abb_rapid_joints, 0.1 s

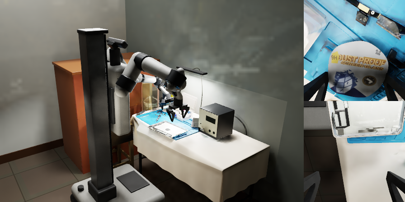R joints -54 73 -74 -141 -7 59 -58, 309 -182 145, 1 -1 -100, 100 0 1, 89. L joints -42 16 -21 -42 -71 -50 -60, 550 221 20, 5 -8 -100, -63 77 -9, 73. Camera -731 -1366 832, 54 77 -34, 81 -58 0
T_ROB_R: MoveAbsJ [-53.8,72.7,-74.1,-140.8,-7.1,58.8,-57.8], vmax, fine, tool0;
T_ROB_R: g_MoveTo 89.4;
T_ROB_L: MoveAbsJ [-42.1,16.0,-21.0,-41.6,-70.6,-49.6,-59.5], vmax, fine, tool0;
T_ROB_L: g_MoveTo 73.1;

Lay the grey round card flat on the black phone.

T_ROB_R: g_MoveTo 89.1;
T_ROB_L: MoveAbsJ [-44.7,23.6,-33.5,-48.6,-56.6,-44.4,-61.0], vmax, fine, tool0;
T_ROB_L: g_MoveTo 70.8;
